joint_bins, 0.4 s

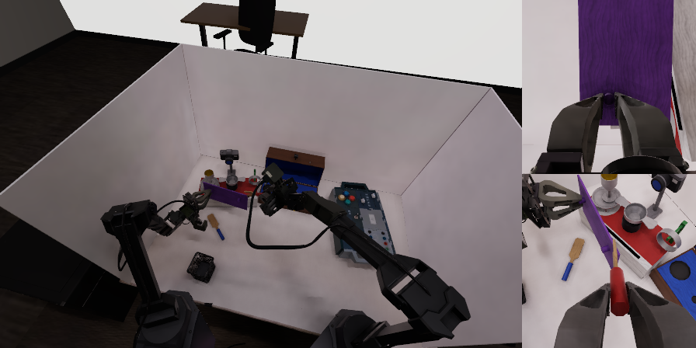R joints 35 1 15 -157 -31 147, 382 36 312, 44 59 -68, 80 -60 0, 13. L joints 19 29 42 55 -77 77, 458 269 180, 83 -55 -5, -2 5 -100, 12. Camera -66 26 987, 63 3 -78, 9 -100 3

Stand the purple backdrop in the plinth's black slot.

128 129 128 128 128 128 0 126 133 116 127 128 123 0
